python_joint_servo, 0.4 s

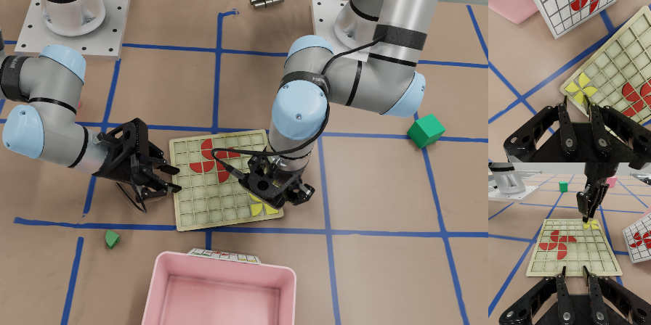R joints 86 -65 125 -138 -46 -108, 456 -83 19, -11 70 -70, 99 16 0, 40. L joints -103 -112 -114 -43 91 21, 485 127 22, 0 0 -100, -56 -83 0, 38. Camera 866 10 817, -50 6 -87, 0 100 7
right.servo_j([1.504, -1.141, 2.176, -2.411, -0.809, -1.884])
right.gripper.move(0.040)
left.servo_j([-1.802, -1.963, -1.997, -0.743, 1.582, 0.359])
left.gripper.move(0.038)

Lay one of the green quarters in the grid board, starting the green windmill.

right.gripper.move(0.039)
left.servo_j([-1.802, -1.859, -1.949, -0.894, 1.582, 0.358])
left.gripper.move(0.039)
